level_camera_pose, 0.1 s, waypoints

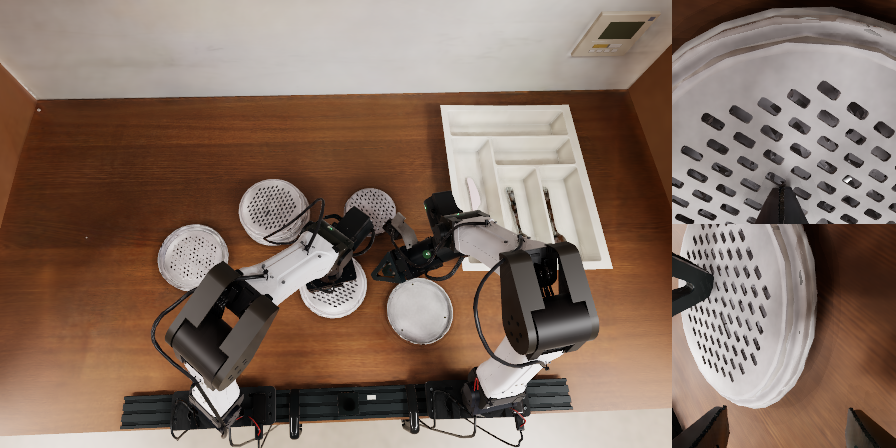R 117 881 225, -72 67 -18, 58 72 38, 47. L 1 896 215, 1 100 0, 97 -1 23, 0. Camera 931, 2 93 36, 100 -2 0
R529720306428567482558572538047 L500724304501600500597499523000

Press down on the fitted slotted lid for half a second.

R529720306428567482558572538046 L498717304515599498597486522000
